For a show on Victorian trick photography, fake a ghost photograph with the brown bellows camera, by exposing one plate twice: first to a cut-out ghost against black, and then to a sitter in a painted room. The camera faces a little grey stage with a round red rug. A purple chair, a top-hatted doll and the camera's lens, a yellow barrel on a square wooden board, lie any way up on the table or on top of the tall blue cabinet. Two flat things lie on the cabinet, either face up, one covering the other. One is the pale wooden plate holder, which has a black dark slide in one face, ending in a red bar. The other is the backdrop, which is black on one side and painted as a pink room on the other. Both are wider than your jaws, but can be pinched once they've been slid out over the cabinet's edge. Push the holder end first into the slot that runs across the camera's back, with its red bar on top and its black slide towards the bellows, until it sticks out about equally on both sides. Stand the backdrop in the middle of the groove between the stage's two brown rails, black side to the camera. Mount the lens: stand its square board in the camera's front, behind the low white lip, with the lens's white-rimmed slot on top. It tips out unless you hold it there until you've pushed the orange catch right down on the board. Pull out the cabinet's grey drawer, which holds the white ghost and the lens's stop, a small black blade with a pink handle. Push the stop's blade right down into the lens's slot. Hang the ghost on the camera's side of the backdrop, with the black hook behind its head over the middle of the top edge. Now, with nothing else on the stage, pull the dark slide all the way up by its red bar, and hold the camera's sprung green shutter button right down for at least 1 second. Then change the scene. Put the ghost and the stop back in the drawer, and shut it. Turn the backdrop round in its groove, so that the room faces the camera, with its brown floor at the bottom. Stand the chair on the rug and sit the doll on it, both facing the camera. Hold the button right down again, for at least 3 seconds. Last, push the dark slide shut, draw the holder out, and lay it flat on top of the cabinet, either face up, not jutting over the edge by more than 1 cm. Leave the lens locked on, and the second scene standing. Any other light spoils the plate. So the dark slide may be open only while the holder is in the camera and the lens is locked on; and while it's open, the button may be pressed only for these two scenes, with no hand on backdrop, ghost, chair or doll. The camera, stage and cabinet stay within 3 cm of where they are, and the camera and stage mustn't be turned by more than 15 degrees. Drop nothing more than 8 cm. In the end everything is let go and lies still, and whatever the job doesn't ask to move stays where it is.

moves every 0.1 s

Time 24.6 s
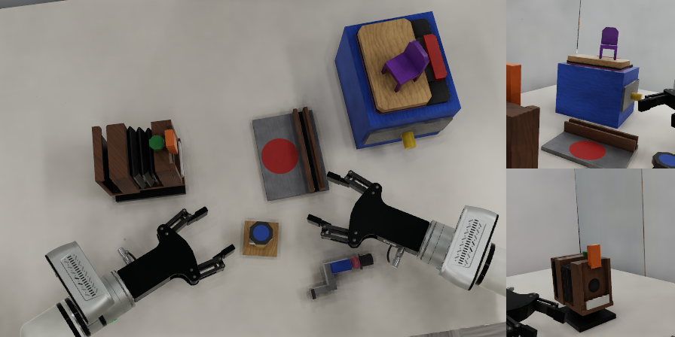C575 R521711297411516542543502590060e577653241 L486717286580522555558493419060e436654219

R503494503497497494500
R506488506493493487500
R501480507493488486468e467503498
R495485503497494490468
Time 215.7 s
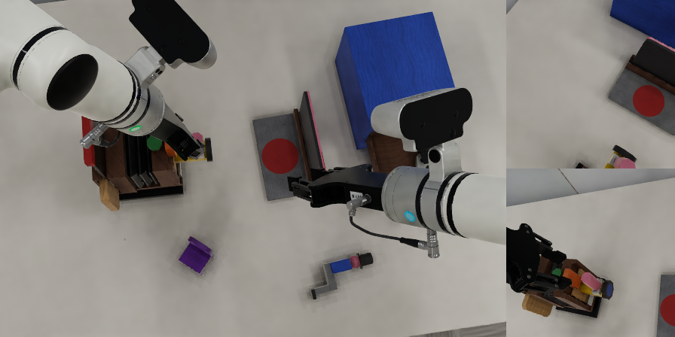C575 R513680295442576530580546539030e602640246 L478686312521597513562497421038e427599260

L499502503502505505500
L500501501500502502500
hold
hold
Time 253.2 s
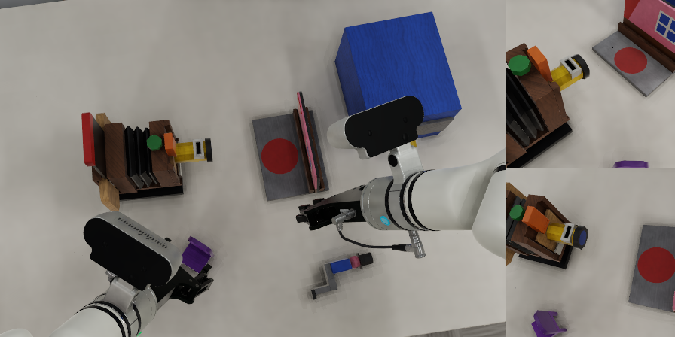C575 R516697289455588514583535543016e598638253 L477706276528586543584500446058e414645208

R502506476503497509500
R500505475505496510500e518514453
R502507474503497509500e515512452
R501504485501499505500
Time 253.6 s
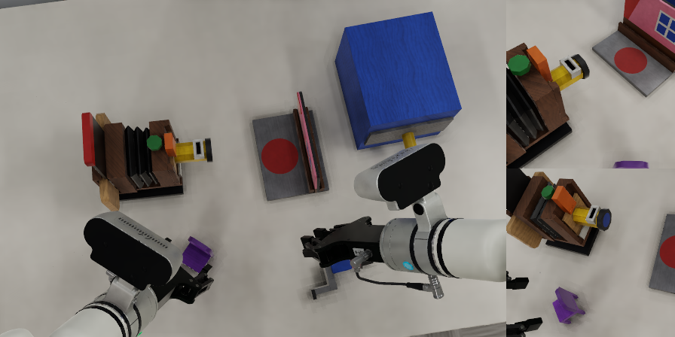C575 R517699280444581516576542550016e605642237 L477706276528586542584500446058e414645208

R500502487501499504500
R499501487503497505500
R501503487502498505500
R501502490501499504500
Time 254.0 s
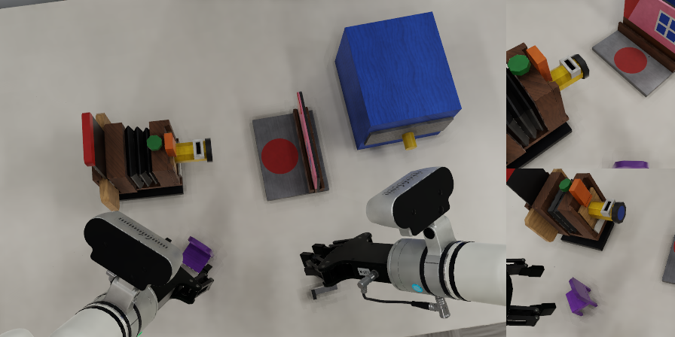C575 R516699275438577517571545554016e608642229 L477706276528586542584500446058e414645208

R501502492501499503500
R501502493501499502500
R501502493500499502500
R500501493500499503500
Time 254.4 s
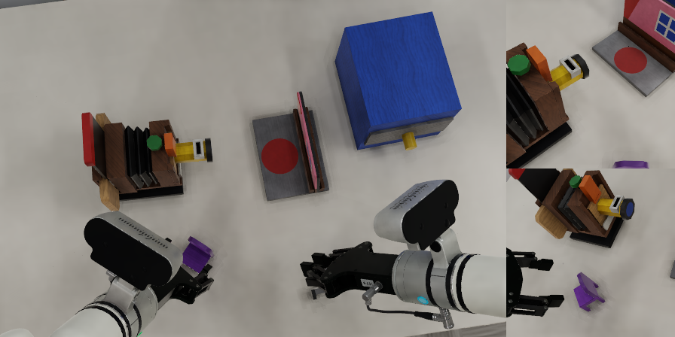C575 R516699272435574517568547556016e610642224 L477706276528586542584500446058e414645208

R501502493501499503500
R501502495
R501502497
hold
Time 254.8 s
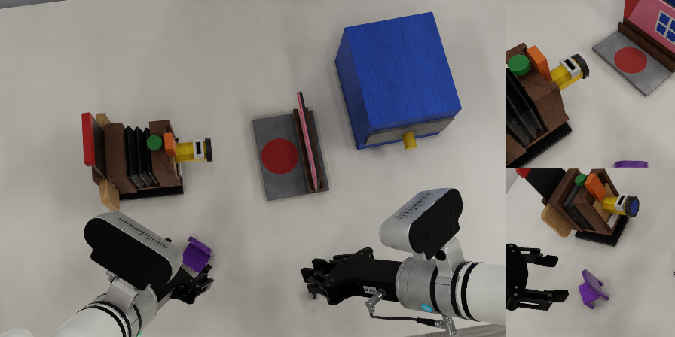C575 R516700271433573517567548557016e611641222 L477706276528586542584500446058e414645208

hold
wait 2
L505513506
L509526512
L509520511
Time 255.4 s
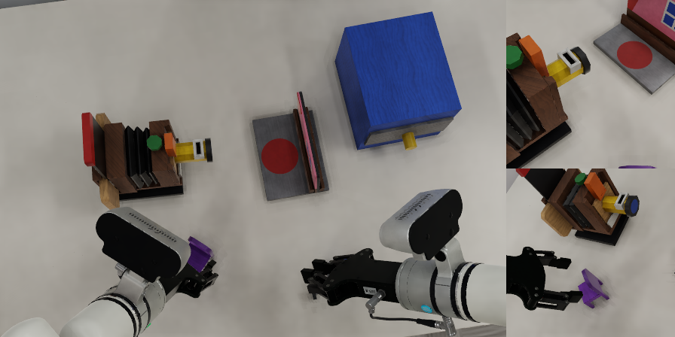C575 R516700271434573517567548557016e611641221 L478712278527587542584500446058e416646208

L508514510
L508516510
L506511506
L505505504
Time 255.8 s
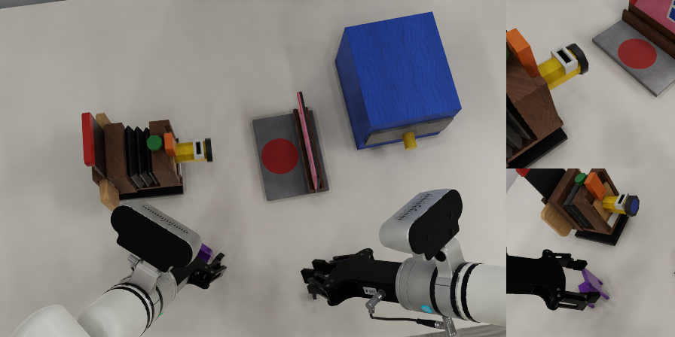C575 R516700271434573517567548557016e611641221 L480718281527586542584500446058e419648210

L503505504
L502503502500500500462
L501500501500500500462
L501499501500500500474
